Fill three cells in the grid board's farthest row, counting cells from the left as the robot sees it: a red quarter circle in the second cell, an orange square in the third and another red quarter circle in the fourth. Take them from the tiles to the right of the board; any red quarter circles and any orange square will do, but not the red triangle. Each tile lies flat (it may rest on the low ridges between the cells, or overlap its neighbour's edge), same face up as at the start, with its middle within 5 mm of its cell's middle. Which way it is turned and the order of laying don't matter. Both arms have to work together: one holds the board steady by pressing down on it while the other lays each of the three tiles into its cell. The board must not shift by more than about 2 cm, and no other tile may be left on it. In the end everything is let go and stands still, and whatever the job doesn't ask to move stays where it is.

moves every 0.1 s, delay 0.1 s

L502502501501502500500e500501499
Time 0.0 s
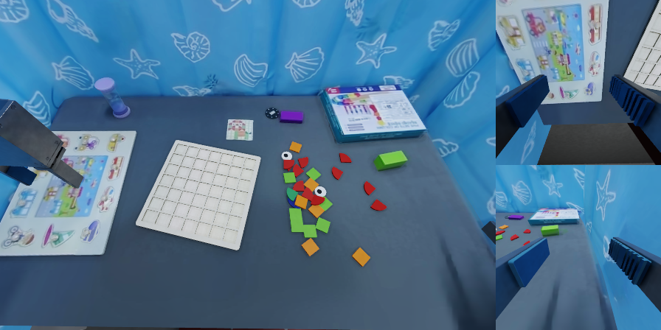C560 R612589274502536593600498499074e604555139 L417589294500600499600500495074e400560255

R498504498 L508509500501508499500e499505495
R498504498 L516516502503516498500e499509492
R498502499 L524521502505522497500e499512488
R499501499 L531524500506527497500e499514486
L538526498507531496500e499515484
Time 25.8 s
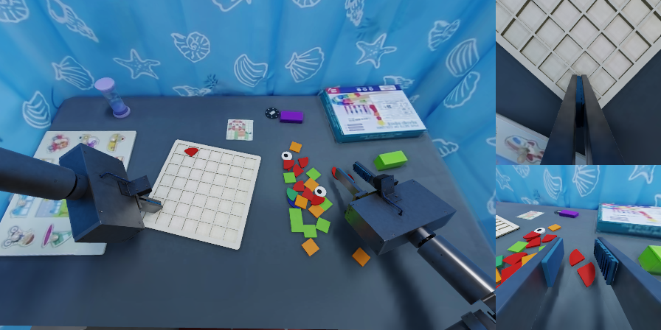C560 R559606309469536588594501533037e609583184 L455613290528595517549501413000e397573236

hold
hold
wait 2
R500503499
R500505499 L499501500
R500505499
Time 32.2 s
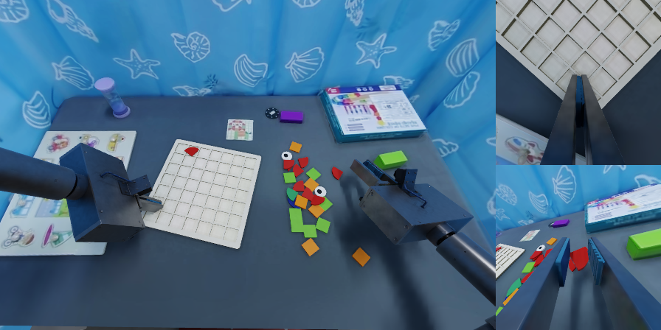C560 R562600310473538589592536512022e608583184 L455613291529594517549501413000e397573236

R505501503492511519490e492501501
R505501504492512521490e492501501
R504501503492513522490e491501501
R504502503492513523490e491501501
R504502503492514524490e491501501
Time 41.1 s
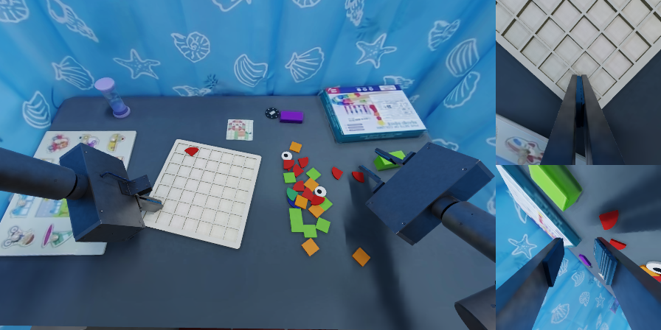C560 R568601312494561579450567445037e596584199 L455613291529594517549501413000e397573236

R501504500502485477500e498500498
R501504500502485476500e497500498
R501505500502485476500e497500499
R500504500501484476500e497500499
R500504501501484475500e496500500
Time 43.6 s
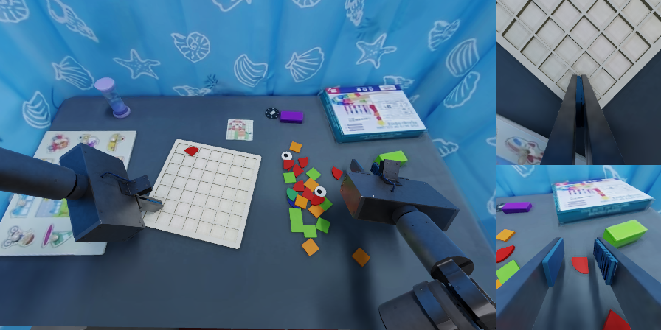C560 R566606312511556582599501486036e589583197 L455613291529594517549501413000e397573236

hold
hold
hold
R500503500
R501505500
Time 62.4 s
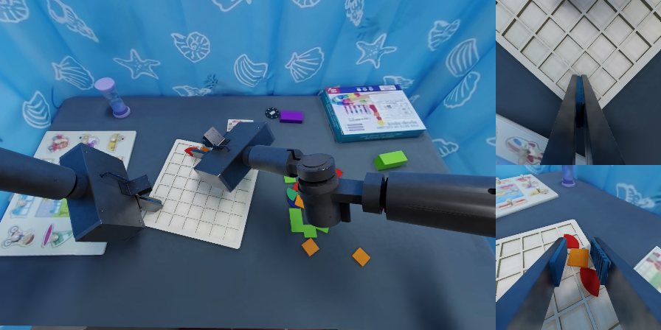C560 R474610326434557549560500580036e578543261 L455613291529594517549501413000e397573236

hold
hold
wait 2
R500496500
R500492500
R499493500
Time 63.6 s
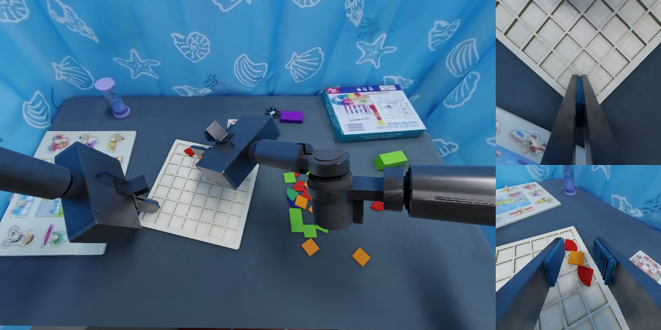C560 R476603323434557549559500581035e585542264 L454610289527595516549501413000e397573237

R508494495 L501491500
R504497498 L500495500
hold
hold
hold
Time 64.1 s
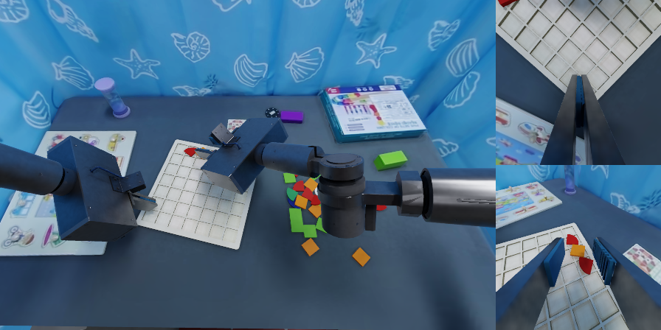C560 R478602322434557548559500581035e588543264 L454608290527595516549501413000e397572239

L501494500500500500540
L501488500500500500540
L500492501500500500519
hold
hold
hold
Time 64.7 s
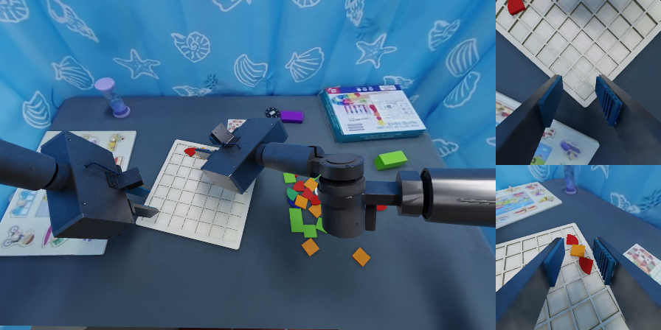C560 R478602322434557548559500581035e588543264 L454605290527595516549501413039e398571241

hold
hold
hold
hold
hold
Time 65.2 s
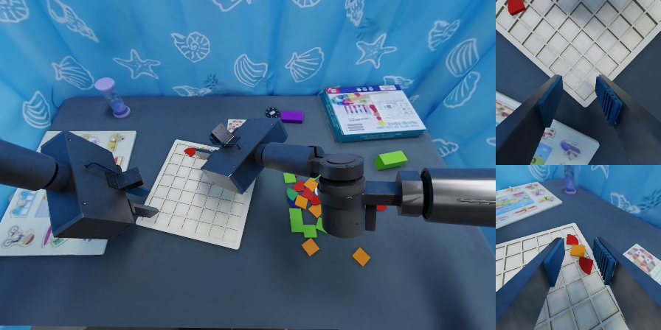C560 R478602322434557548559500581035e588543264 L454605290527595516549501413039e398571241

hold
hold
hold
hold
hold
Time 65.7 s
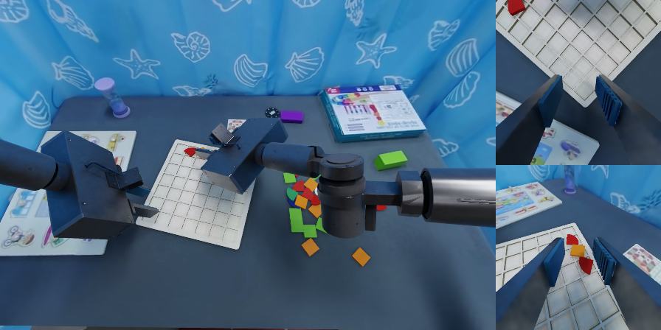C560 R478602322434557548559500581035e588543264 L454605290527595516549501413039e398571241

done
